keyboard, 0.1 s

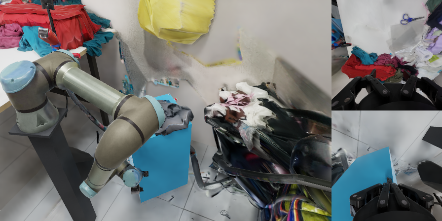R -163 1139 801, -3 78 62, -100 1 -6, 0. L -1043 227 1158, 9 88 48, -99 1 16, 87. Camera 652, 0 65 76, 100 1 0

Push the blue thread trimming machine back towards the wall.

R> a1 r1 x1
